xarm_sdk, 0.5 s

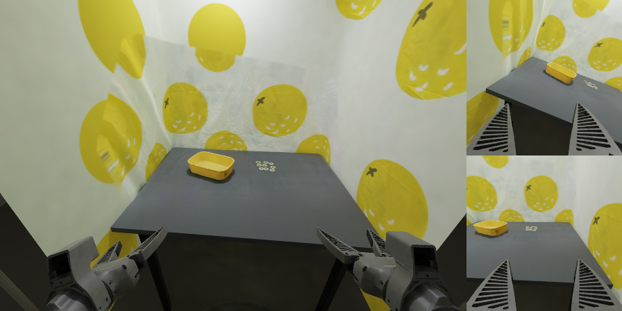R 217 -267 175, 94 -1 -34, -2 -100 -1, 119. L 210 264 164, 93 1 -36, 13 -94 31, 119. Base. Camera -123 25 584, 88 0 -47, 0 -100 0
right.set_servo_cartesian([217.3, -266.9, 174.5, -178.3, -70.1, -2.7])
right.set_gripper_position(846)
left.set_servo_cartesian([209.7, 263.5, 163.7, 139.4, -61.5, 44.9])
left.set_gripper_position(840)
base.move(0.0, 0.0, 0.0)

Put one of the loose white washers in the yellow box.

right.set_servo_cartesian([217.2, -266.9, 174.6, -178.3, -70.1, -2.7])
right.set_gripper_position(843)
left.set_servo_cartesian([209.5, 263.6, 163.7, 139.4, -61.6, 44.8])
base.move(24.0, 5.8, -0.3)
